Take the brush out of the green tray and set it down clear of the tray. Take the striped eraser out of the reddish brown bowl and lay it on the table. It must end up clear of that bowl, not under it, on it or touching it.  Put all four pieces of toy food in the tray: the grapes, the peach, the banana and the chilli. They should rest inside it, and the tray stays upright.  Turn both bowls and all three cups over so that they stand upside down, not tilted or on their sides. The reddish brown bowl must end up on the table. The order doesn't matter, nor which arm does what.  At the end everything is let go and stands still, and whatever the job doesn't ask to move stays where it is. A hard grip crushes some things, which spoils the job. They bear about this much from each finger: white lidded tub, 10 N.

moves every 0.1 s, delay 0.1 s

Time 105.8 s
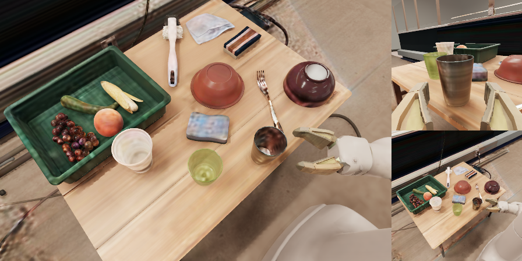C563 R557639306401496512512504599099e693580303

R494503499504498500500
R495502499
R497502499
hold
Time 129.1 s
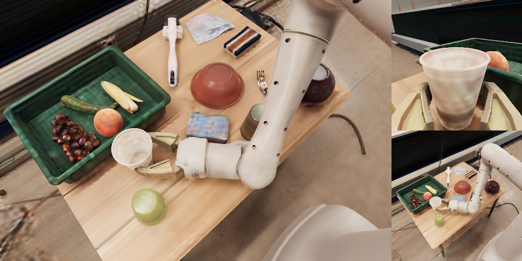C563 R464640303401509511511500599091e553557344

R500500499500500500495
R500500499500499500495
R500500499500499500495
R500500499500500500495
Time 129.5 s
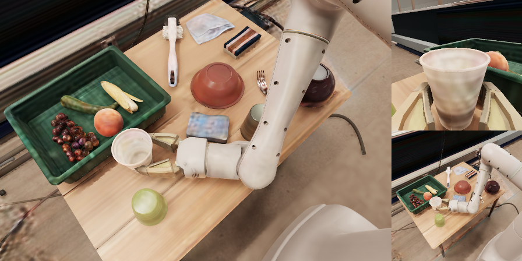C563 R464640303401509511511500599085e553557344

R500499499500500500495
R500500499500500500495
R500500499500500500495
R500500499500499500495
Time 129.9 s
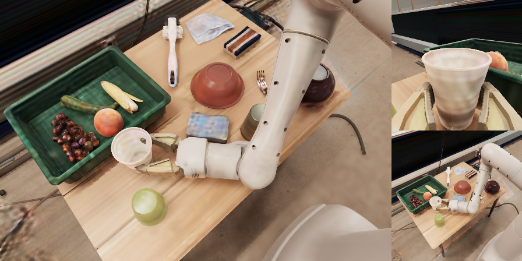C563 R464639303401509511511500599079e553557344

R500500499500499500495
R500500499500500500495
R500500499500500499508
R501487499496500500500
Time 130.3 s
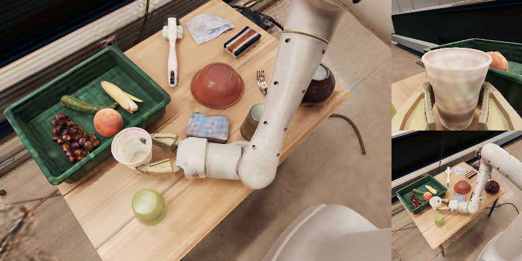C563 R464639303401509511511500599079e554557344

R502474499492501501500
R510463500487502504500
R517460498483502505500
R527471499483503504500
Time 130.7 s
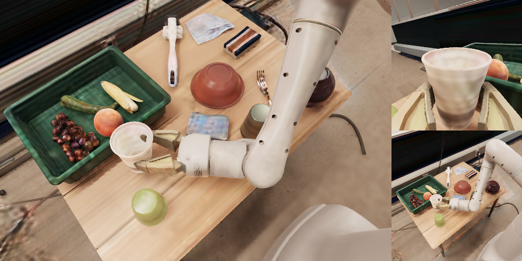C563 R467630302401509511513516598079e560552345

R532481498484503504500
R521492499490502502500
R507497501474502503500
R501499500454503506500
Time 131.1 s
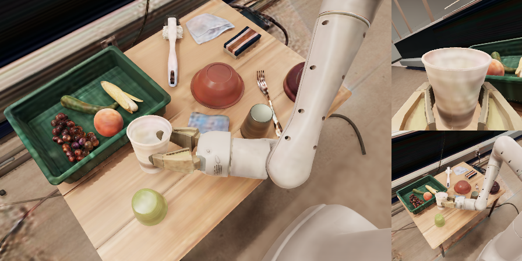C563 R476623301401508512514541590079e572551348

R502500504448504507500e547532511
R503500504448504508500e550537510
R504500506448505508500
R503500504447505507500
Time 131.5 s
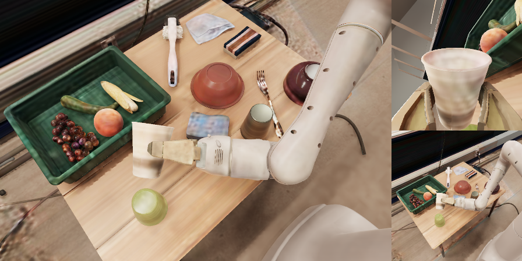C563 R476622301401507510511593535079e588562351

R502500504447505507500
R502500504447504508500
R502501504447504508500
R503501505447505507500
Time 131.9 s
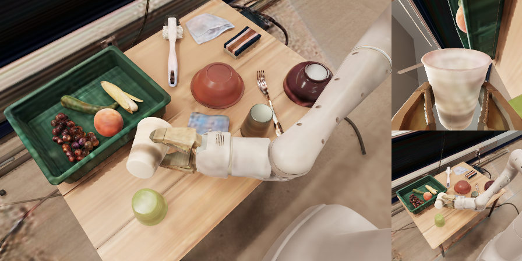C563 R476622301401506509502590457079e606580351

R503501504447505507500
R502500504447504508500
R513503502464503506500
R525506501481503503500
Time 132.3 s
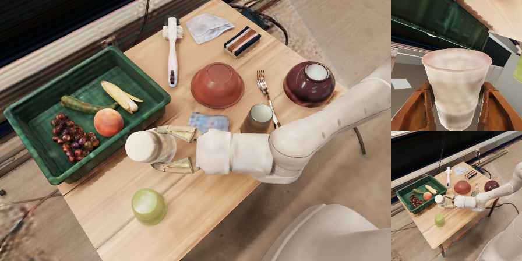C563 R477622302401505510493537407079e622601345

R526513498486503503500
R522518498487503503500
R516523497488502502500
R510521499490501502500
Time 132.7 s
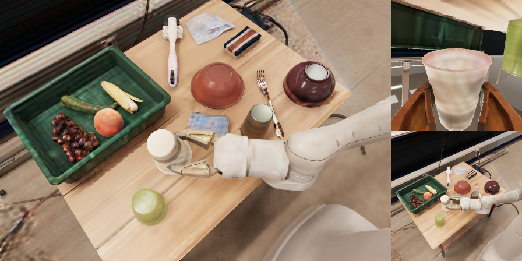C563 R485628301401503512489515402079e635613337

R507518500492501502500
R504511501496501501500
R502509500497501500500
R501509500497501501500
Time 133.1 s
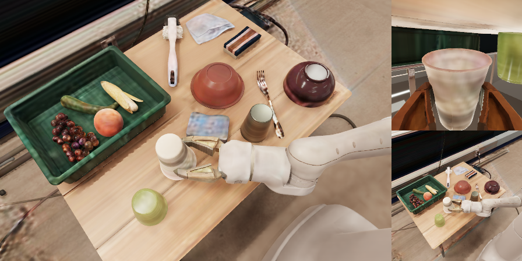C563 R488634301401503513487506401079e641622331

R502510499
R502509500498500500500
R501506500
R501506500498500500500
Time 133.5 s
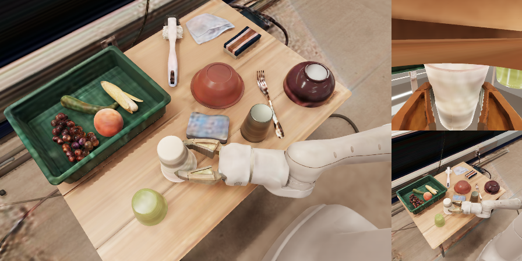C563 R488637301401502513487503401079e642625328

R501506499
R501506500498500500500
R501504500
R501503500500500500530
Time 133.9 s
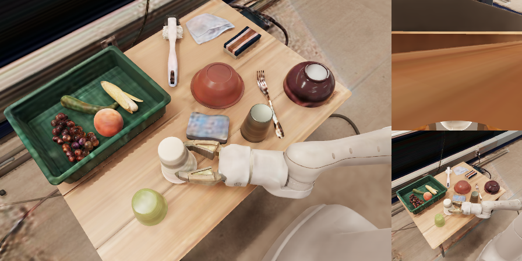C563 R488639301401503513487501401079e642627327

R501502500500500500530
R501501500500500500518
hold
hold
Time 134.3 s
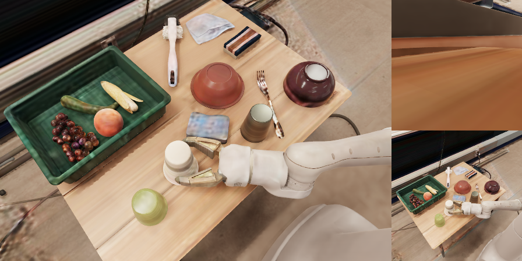C563 R488640301401503514486500401107e643627326

hold
R512497497
R523494496
R528489497
R527486499
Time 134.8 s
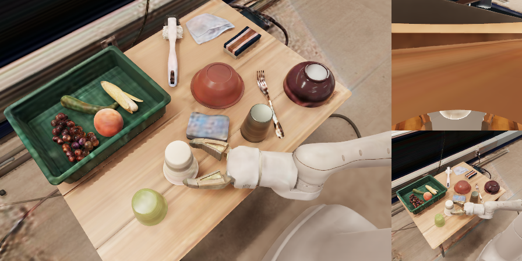C563 R494638299401503513487500401107e648625325

R517491501
R507475502
R501456500
R499465500
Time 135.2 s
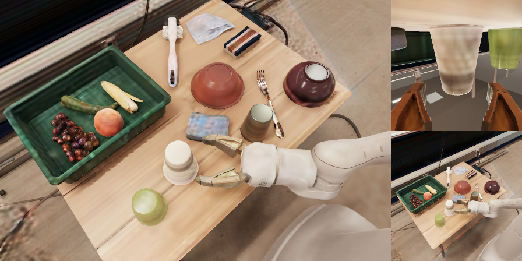C563 R500630300401503514486499401107e654618325

R499487499
hold
hold
hold
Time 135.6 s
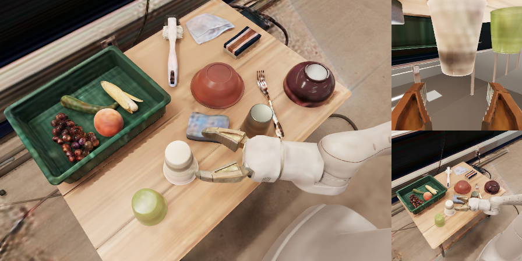C563 R500625300401503514486500401107e653613328

hold
hold
hold
hold
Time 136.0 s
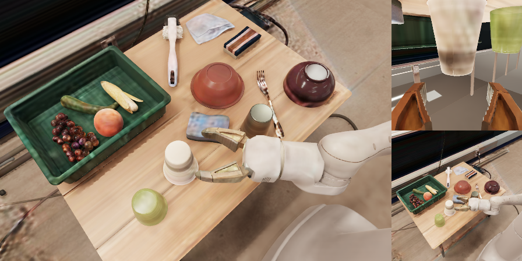C563 R500624299401503513487500401107e653612329

hold
hold
hold
hold
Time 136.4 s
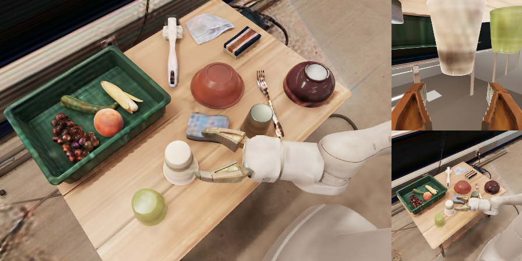C563 R500624299401503513487500401107e653612329

hold
hold
hold
hold
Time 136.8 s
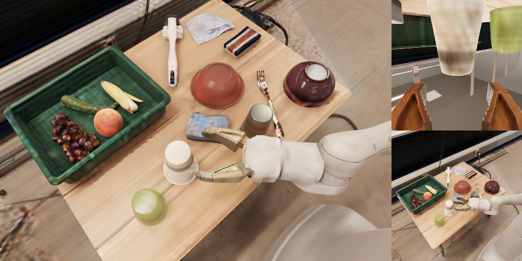C563 R500624299401503513487500401107e653612329

done
